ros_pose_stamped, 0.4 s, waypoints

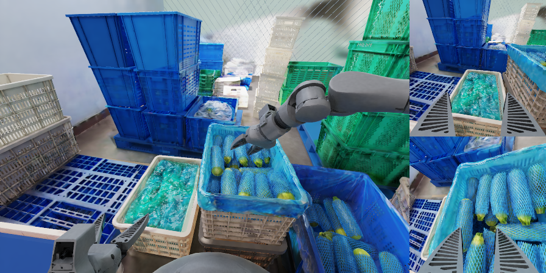R 595 -121 600, 52 31 -80, 2 -94 -35, 69. L 328 261 540, 93 0 -38, 0 -100 1, 118. Base. Camera 34 25 995, 86 1 -51, 1 -100 0
right_pose: {position: {x: 0.5953, y: -0.1215, z: 0.6004}, orientation: {x: -0.947, y: 0.040, z: -0.265, w: 0.176}}
right_gripper: {position: 0.0692}
left_pose: {position: {x: 0.3279, y: 0.2610, z: 0.5397}, orientation: {x: 0.830, y: 0.006, z: 0.557, w: 0.005}}
left_gripper: {position: 0.1182}
base: {forward: 0.0000, left: 0.0000, turn_left: 0.000}

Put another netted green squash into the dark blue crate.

right_pose: {position: {x: 0.5852, y: -0.0725, z: 0.5921}, orientation: {x: -0.941, y: 0.051, z: -0.263, w: 0.205}}
right_gripper: {position: 0.0697}
left_pose: {position: {x: 0.3279, y: 0.2610, z: 0.5398}, orientation: {x: 0.830, y: 0.006, z: 0.557, w: 0.005}}
base: {forward: -0.0001, left: 0.0000, turn_left: 0.000}
